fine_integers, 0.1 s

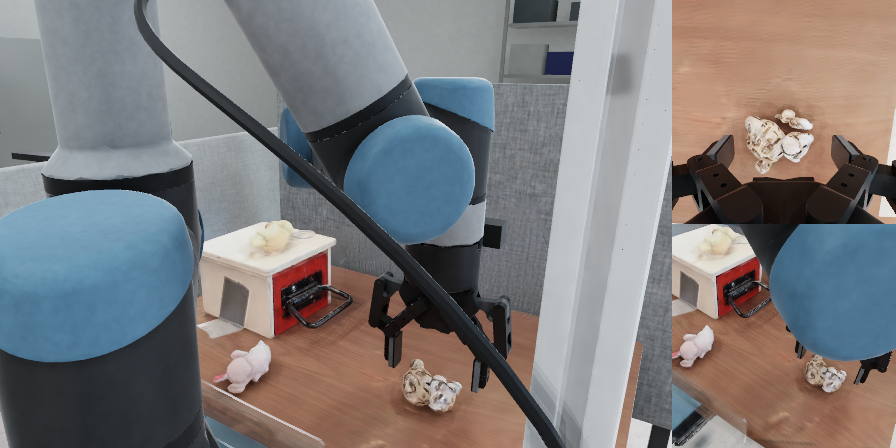R 301 -105 40, 0 0 -100, 7 -100 0, 85. Camera -158 -280 354, 80 52 -30, 55 -84 0
30122,-10548,3980,-31387,-1033,8,8492

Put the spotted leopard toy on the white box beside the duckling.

29933,-10436,2487,-31358,-999,51,8500
